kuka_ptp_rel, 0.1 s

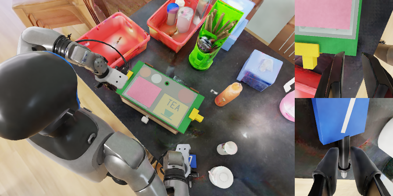R joints 25 -58 6 -26 47 72 -32, 48 -356 16, 8 -50 -86, 34 -80 49, 15. L joints -90 55 -81 -32 -65 62 -17, 206 36 143, 3 -32 -95, -100 8 -6, 20. Camera -4 -202 809, 31 15 -94, 43 -90 -1

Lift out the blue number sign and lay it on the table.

R: PTP_REL {A1 0.25, A2 -0.21, A3 -0.71, A4 -0.77, A5 0.67, A6 0.72, A7 -0.11}
R: GRIP(31.0)
L: PTP_REL {A1 -0.12, A2 0.84, A3 -0.80, A4 2.66, A5 2.42, A6 -3.36, A7 -3.64}
L: GRIP(30.3)
